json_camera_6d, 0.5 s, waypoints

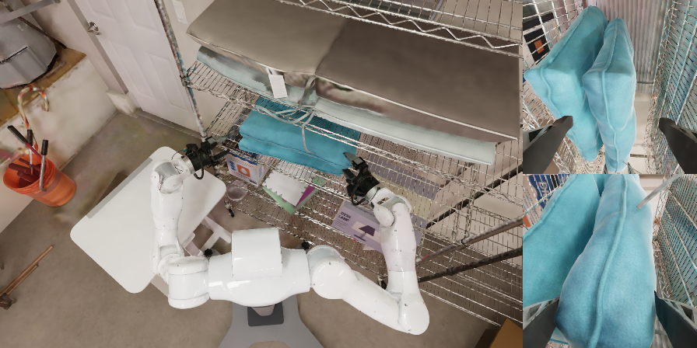R 331 -51 1043, -49 -69 53, -10 -56 -82, 80. L -140 -114 1062, 80 -49 34, 5 -52 -85, 88. Camera 1230, -2 -49 -87
{"right": {"position": [0.331, -0.051, 1.043], "rotation": [-0.864, 0.460, -0.205, -0.101, -0.557, -0.824], "gripper": 0.080}, "left": {"position": [-0.140, -0.114, 1.062], "rotation": [-0.597, -0.701, 0.391, 0.050, -0.519, -0.853], "gripper": 0.088}}

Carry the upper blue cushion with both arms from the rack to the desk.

{"right": {"position": [0.437, -0.115, 1.074], "rotation": [-0.845, 0.486, -0.222, -0.101, -0.553, -0.827], "gripper": 0.040}, "left": {"position": [-0.140, -0.114, 1.062], "rotation": [-0.597, -0.701, 0.390, 0.051, -0.518, -0.854], "gripper": 0.088}}
